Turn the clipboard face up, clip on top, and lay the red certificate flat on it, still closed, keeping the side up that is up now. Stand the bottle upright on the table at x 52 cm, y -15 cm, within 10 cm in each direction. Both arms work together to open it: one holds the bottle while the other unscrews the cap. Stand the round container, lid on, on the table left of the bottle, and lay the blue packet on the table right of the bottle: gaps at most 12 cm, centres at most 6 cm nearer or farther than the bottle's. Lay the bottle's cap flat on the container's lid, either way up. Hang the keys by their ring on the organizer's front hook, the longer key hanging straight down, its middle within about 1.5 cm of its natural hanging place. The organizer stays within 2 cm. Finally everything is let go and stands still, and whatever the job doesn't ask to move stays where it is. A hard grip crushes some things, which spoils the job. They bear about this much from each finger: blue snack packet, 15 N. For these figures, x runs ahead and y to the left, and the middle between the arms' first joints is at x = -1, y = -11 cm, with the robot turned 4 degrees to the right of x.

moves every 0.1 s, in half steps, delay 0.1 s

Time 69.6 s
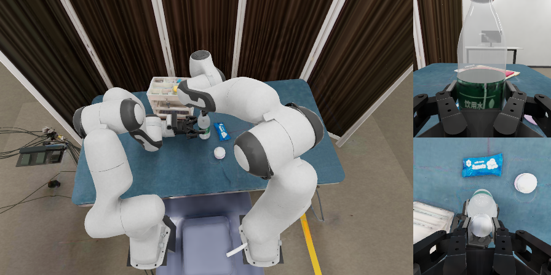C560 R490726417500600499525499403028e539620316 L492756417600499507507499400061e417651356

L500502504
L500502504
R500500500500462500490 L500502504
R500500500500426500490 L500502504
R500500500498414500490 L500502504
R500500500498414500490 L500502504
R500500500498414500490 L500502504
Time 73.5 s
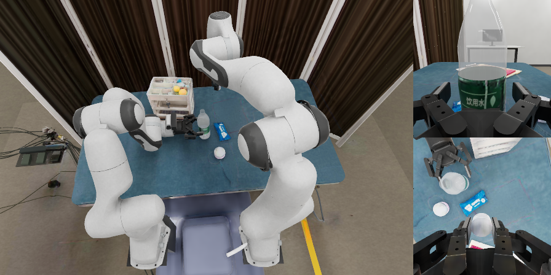C560 R507700434500600499527501596028e542621320 L489757418600500508508500400085e417650355

R498502498 L407488468507510515500
R504498500 L435478451515520534500
L454472437521526546500
L469470427525530555500
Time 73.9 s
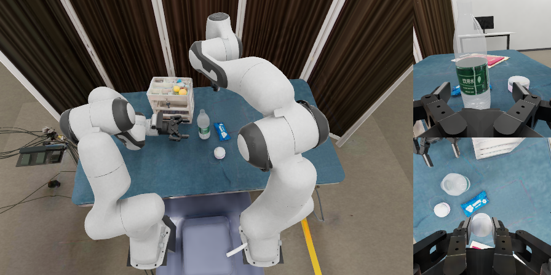C560 R506700433500600499527501596028e542621320 L471754409598521496494511401085e415640345

L475472429525528555500
L487480430525528555500
L499482434525528555500
L522488438525528555500
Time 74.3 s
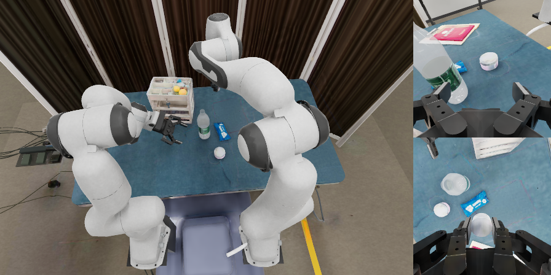C560 R506700433500600500527500596028e542621320 L467749397583554486470521407085e424625328

L534492443525528555500
L558500447523528555500
L569502453525528555500
L586514464525528555500
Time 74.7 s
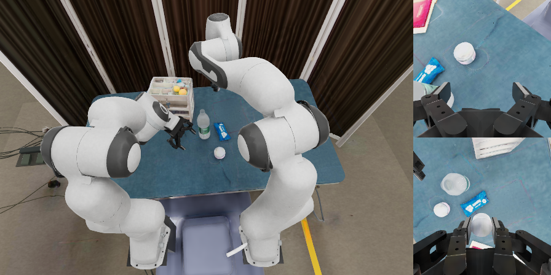C560 R506700433500600500527500596028e542621320 L479747385547587484439519423085e433618308

L591522473525526555500
L599542496521524548500
L601554516520522542500
L560540522512512525500
